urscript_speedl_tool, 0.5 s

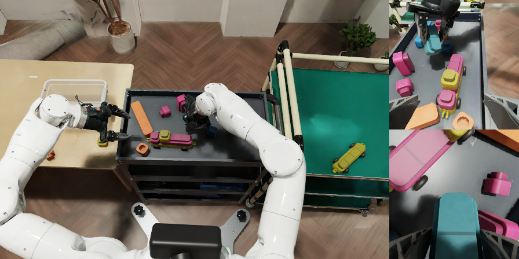R 16 1001 574, -28 93 25, -60 -37 71, 42. L -222 901 469, 78 62 12, 12 4 -99, 67. Camera 1199, 2 89 45, 100 -3 0

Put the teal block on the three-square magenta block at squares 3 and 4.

speedl(in_tool([0.060, -0.018, -0.016, 0.00, 0.38, 0.60]), a=5) # right
rq_move(255) # right
speedl(in_tool([0.000, 0.000, 0.000, 0.00, 0.00, 0.00]), a=5) # left
rq_move(25) # left
